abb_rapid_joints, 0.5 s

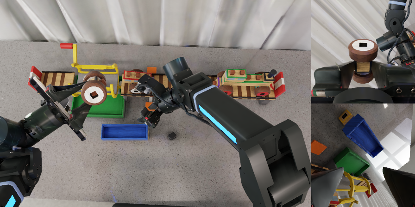R joints 25 123 83 -34 -39 -18, 356 37 163, -8 65 -75, -73 48 49, 67. L joints 9 77 31 48 62 -135, 345 148 384, 60 -80 2, -55 -43 -72, 31. Camera 150 3 845, 33 1 -94, -1 -100 -1
T_ROB_R: MoveAbsJ [25.0,123.2,83.1,-34.0,-38.9,-18.2], vmax, fine, tool0;
T_ROB_R: g_MoveTo 67.0;
T_ROB_L: MoveAbsJ [8.6,77.1,31.3,48.5,61.9,-135.4], vmax, fine, tool0;
T_ROB_L: g_MoveTo 31.1;

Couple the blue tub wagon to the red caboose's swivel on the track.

T_ROB_R: MoveAbsJ [30.4,123.2,77.5,-26.4,-30.9,-35.1], vmax, fine, tool0;
T_ROB_R: g_MoveTo 67.9;
T_ROB_L: MoveAbsJ [8.9,76.6,31.2,47.0,62.5,-135.5], vmax, fine, tool0;
T_ROB_L: g_MoveTo 0.0;
